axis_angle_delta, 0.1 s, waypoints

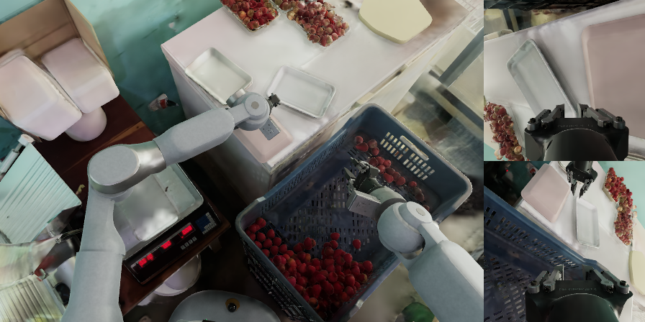R 547 -254 385, 69 23 -68, 72 -20 66, 30. L 762 -23 262, 58 -20 -79, -53 65 -55, 23. Camera 156 -39 1283, 36 7 -93, 20 -98 0

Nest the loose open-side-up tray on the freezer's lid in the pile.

right position: 0.0 0.0 0.0; rotation: -0.69 -0.67 -0.28 0.7; gripper: 3.0
left position: 0.3 -1.8 -0.8; rotation: -0.77 0.10 0.63 14.0; gripper: 2.4
